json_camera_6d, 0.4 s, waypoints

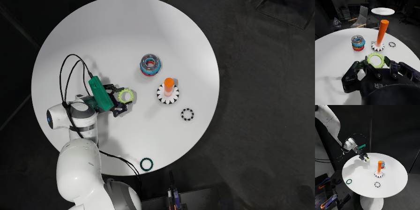R -133 -39 1193, 70 -27 67, 50 84 -19, 66. Camera 1294, -1 -22 -98
{"arm": {"position": [-0.133, -0.039, 1.193], "rotation": [0.513, -0.465, -0.722, 0.502, 0.845, -0.188], "gripper": 0.066}}

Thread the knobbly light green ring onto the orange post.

{"arm": {"position": [-0.032, -0.081, 1.101], "rotation": [0.600, -0.514, -0.613, 0.521, 0.832, -0.187], "gripper": 0.026}}
